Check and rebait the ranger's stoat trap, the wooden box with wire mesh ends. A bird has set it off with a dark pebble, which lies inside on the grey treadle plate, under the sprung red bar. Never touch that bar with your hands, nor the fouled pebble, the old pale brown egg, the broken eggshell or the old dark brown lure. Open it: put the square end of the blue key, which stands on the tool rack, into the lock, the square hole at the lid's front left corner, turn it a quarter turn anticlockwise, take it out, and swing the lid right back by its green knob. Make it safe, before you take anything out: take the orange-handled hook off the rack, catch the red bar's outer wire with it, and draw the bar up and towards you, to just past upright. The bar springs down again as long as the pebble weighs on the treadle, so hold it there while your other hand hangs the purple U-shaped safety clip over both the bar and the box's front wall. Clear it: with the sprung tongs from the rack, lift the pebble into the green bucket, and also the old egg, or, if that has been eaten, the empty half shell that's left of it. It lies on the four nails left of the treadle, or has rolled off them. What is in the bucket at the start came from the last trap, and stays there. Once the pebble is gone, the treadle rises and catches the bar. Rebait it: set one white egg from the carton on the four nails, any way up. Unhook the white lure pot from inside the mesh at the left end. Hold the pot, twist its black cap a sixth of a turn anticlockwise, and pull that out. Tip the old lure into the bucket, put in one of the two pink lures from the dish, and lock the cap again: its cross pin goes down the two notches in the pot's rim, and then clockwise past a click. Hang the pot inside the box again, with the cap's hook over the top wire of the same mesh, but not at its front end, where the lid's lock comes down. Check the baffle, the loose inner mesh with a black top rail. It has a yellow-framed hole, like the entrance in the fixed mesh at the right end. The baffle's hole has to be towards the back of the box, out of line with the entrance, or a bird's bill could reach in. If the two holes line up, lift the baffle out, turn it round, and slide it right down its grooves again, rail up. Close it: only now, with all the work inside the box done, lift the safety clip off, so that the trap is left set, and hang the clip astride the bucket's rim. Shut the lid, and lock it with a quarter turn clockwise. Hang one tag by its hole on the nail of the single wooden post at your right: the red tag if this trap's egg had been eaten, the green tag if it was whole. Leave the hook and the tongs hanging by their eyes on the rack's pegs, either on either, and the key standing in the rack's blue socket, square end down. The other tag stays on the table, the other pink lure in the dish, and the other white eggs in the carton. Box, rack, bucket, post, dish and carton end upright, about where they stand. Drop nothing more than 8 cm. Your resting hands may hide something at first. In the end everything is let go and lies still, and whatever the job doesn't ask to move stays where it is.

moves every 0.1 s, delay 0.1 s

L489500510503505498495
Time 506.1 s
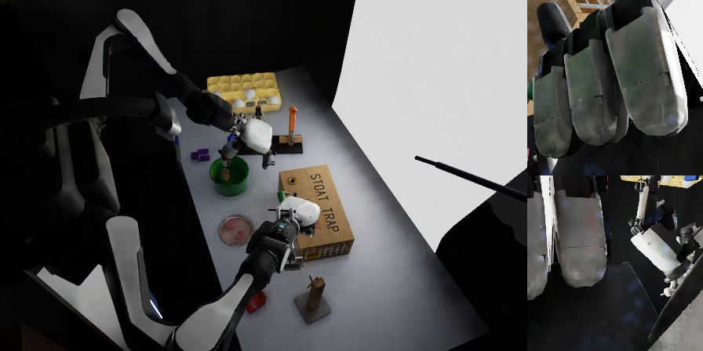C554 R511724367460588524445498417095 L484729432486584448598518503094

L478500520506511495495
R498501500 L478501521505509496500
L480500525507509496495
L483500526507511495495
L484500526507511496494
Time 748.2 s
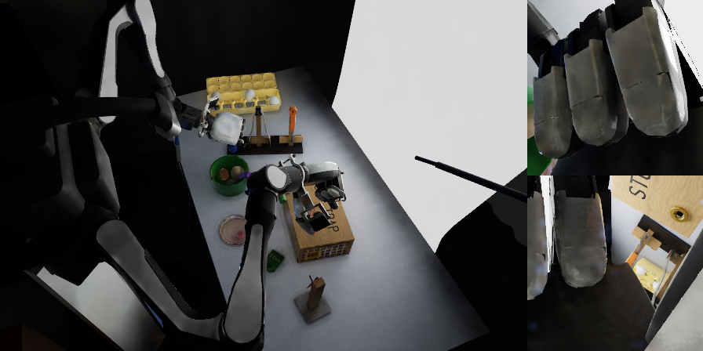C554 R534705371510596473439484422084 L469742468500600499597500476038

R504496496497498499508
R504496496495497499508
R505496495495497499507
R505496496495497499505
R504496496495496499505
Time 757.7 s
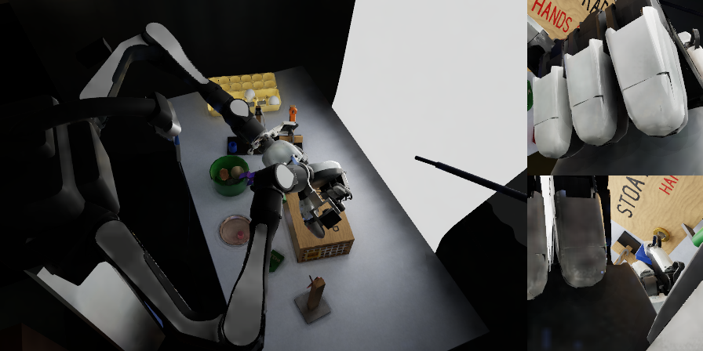C554 R538702367516591462446476420089 L518725420503600497558496418011

L501498500500521500492
L503497497501521501492
L503498497502522501492
L502498499502521501492
L501498499501521500492
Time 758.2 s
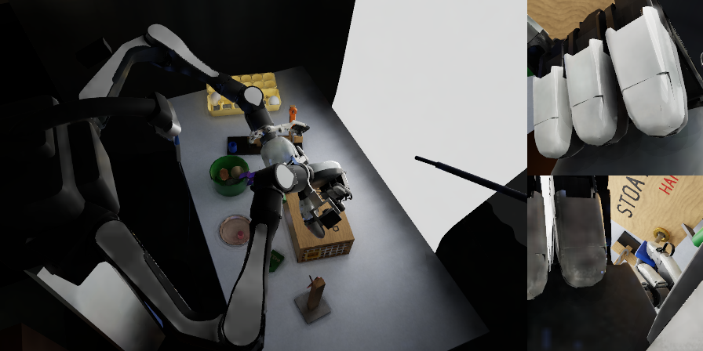C554 R538702367516591462446476420089 L518725419500600499526499403011

L501498499500522500492
L500495500500508500492
L500491500500494500492
L500480499500493499492
L500470499499497499492
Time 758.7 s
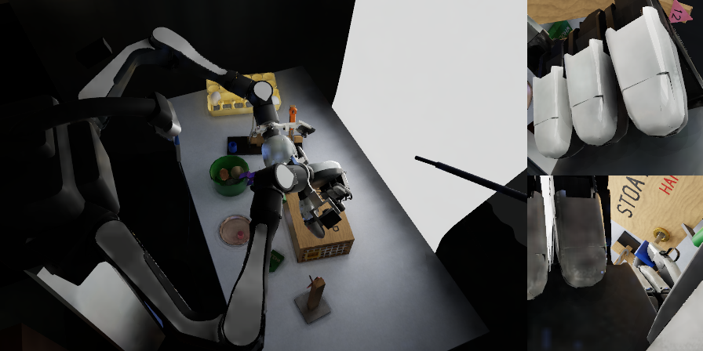C554 R538702367516591462446476420089 L518723419499600501512501401011

L500477500
L501489501
L500498501
hold
hold
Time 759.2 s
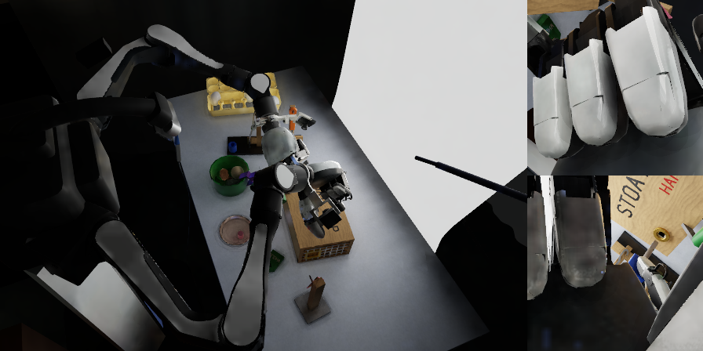C554 R538702367516591462446476420089 L518717419499600500513500401011

R490506499501500498500 L489497511500497500492
R480512498503501497500 L479495521500494500492
R472518498502500497500 L474495529500492500492
R470519497501499498496 L473497532500490499492
R470519496501499498500 L472499532500490499492
R471518496501499498500 L472499530501492499492
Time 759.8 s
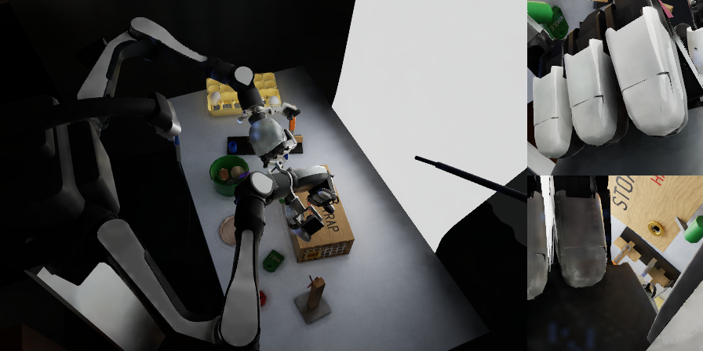C554 R529707367521592468442486420089 L507715429499600499525499403011

R472520496500499497500 L473501530501492500492
R471522496500500498500 L473503531501491499492
R471522496500500499500 L474505530501491499492
R472524497500499499494 L472507530500491500492
R474525497500499498494 L472508530500491500492
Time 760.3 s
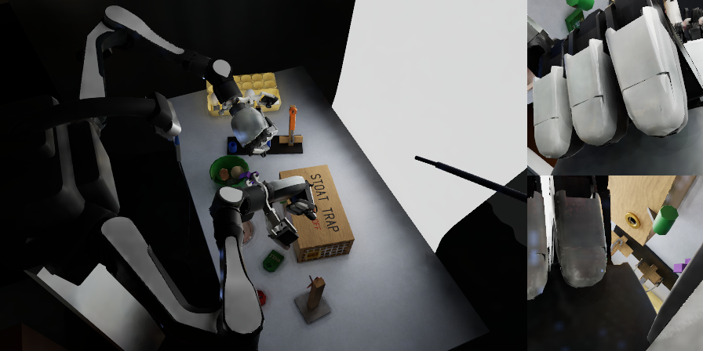C554 R519713366526592472439494421088 L496717440500600499535499407011

R474527496499499499495 L473509530501491501492
R476530497499499500500 L473510530501491501492
R478532498499499500500 L472510529501492501492
R480531497 L472509527500492502492
R480535497499499501500 L473509527500492501492
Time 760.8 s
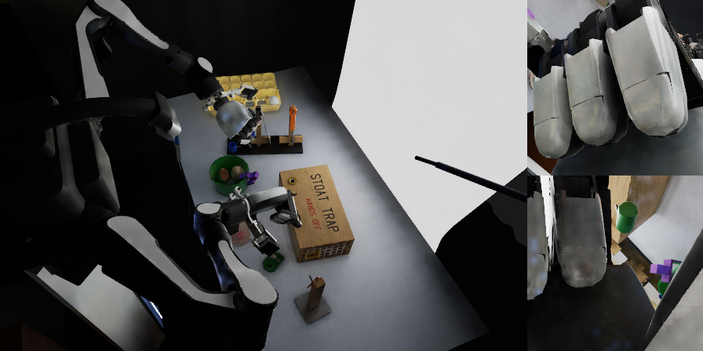C554 R510725366531592475439499421084 L483722455500600499549499413011

R483537498500500500500 L473509527500492501492
R485533496 L477508521500493502492
R487530497498500501495 L482509517500495501492
R490524500499499500495 L486509514500496500492
R491523499 L486511513500496501492
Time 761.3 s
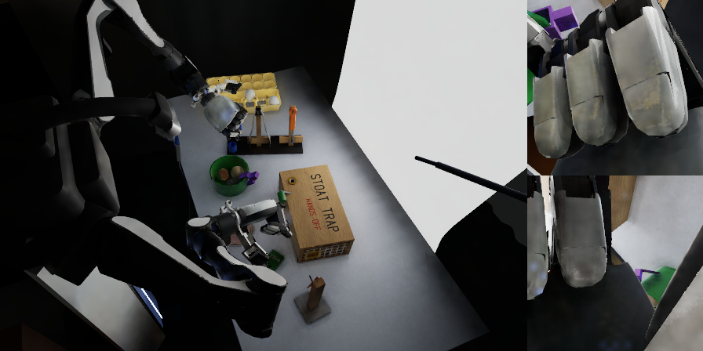C554 R505736365533591476439501421082 L474725464500600499558499418011

R492520499 L490509511
R495516500 L494509507
R497513500500500500500 L498508504
R498511500 L500508502501499499492
R498510499 L500507501
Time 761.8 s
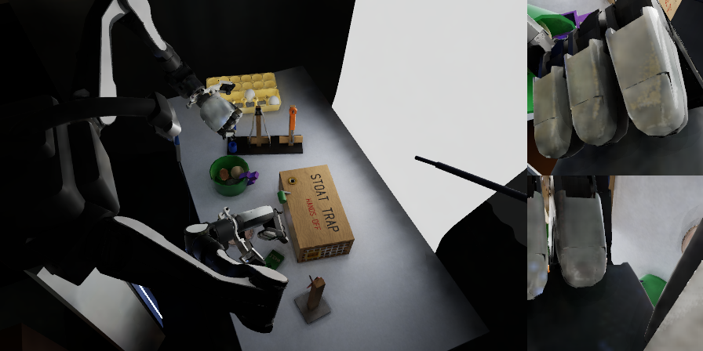C554 R504743365533591476439501420081 L470730467499600498560500420011

R498510499 L499506501
R498509499 L499506501
R498509500 L500506502
R498506500 L501504502
R498504500 L501501502
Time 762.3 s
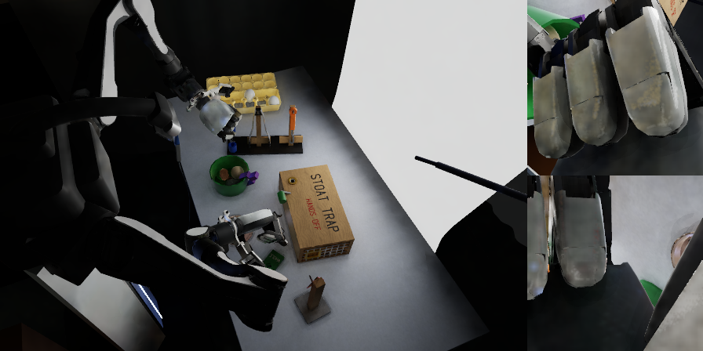C554 R503746365533591476439500421081 L470733468499600499561500421011

R499502500 L501499501
L502499502
L502499502
L502499502
L501499501
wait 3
L502499501
hold
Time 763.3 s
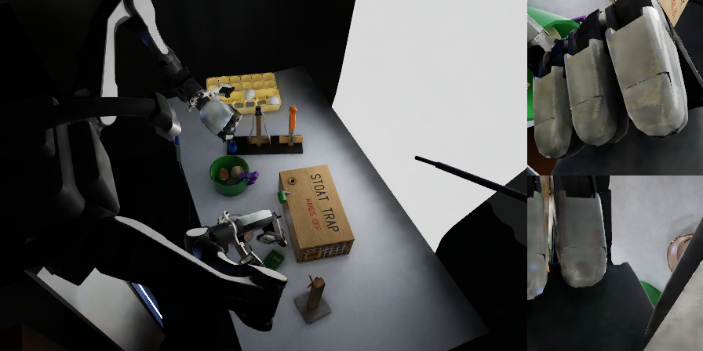C554 R503747365532591475439500421081 L470733468499600499561500421011

L501503500
L501505500
L500506500
L500506501
L500507501
